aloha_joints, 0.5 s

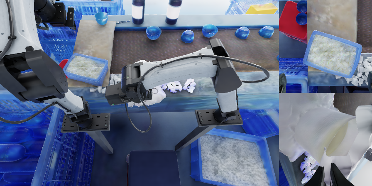R joints 89 121 102 -88 43 5, 119 42 139, 67 -22 -70, 73 10 67, 10. L joints 13 77 97 -84 5 11, 272 358 308, 44 1 -90, 1 -100 0, 98. Camera -240 101 677, 50 -5 -86, -5 -100 3
[0.230, 1.347, 1.697, -1.473, 0.091, 0.200, 1.00, 1.561, 2.120, 1.787, -1.529, 0.745, 0.087, 0.10]

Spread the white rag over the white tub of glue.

[0.230, 1.347, 1.697, -1.473, 0.091, 0.200, 1.00, 1.561, 2.120, 1.791, -1.531, 0.745, 0.087, 0.47]
